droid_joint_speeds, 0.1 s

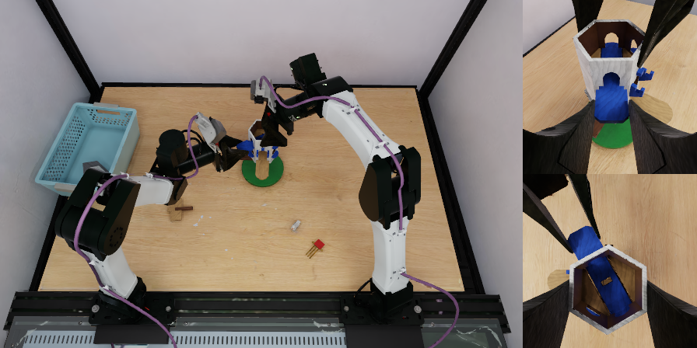R joints 24 122 114 -51 -47 -51, 417 -12 197, 4 81 -58, 100 -4 1, 70. L joints -20 102 43 57 42 2, 386 45 171, 47 -88 -4, -88 -47 -1, 33. Camera -152 0 963, 50 -1 -87, 0 -100 1

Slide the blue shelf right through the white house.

[0.00, 0.00, 0.00, 0.00, 0.00, 0.00, 0.34, 0.00, 0.02, 0.02, 0.00, 0.00, 0.00, 1.00]
